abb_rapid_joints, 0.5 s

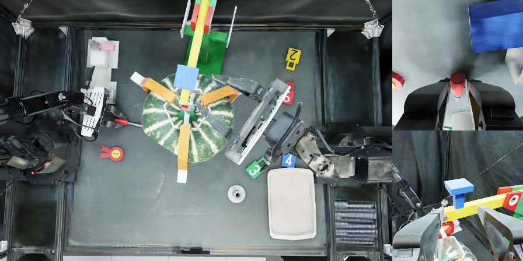R joints 3 -18 25 74 -37 -79, 102 -24 426, 53 85 5, 84 -53 12, 46. L joints 49 -8 66 -53 30 -73, 103 247 16, -13 -45 -88, 98 -21 -3, 18. Camera 0 -2 853, 9 0 -100, 1 -100 0
T_ROB_R: MoveAbsJ [3.0,-17.9,24.8,74.2,-36.6,-79.2], vmax, fine, tool0;
T_ROB_R: g_MoveTo 45.6;
T_ROB_L: MoveAbsJ [49.4,-7.7,65.6,-53.5,29.9,-73.2], vmax, fine, tool0;
T_ROB_L: g_MoveTo 17.6;

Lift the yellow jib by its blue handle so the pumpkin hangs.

T_ROB_R: g_MoveTo 46.8;
T_ROB_L: MoveAbsJ [49.1,-18.2,62.0,-39.0,38.6,-89.2], vmax, fine, tool0;
T_ROB_L: g_MoveTo 2.6;
